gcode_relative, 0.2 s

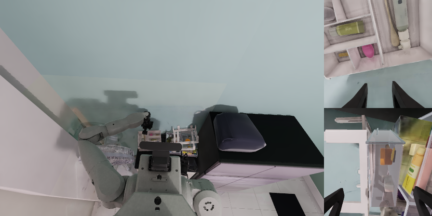R 330 -233 129, 97 -24 -3, -7 -18 -98, 89. L 546 137 215, 0 0 -100, 10 99 0, 31. Camera -62 -3 1315, 62 1 -78, 5 -100 2

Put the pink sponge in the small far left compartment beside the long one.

M2
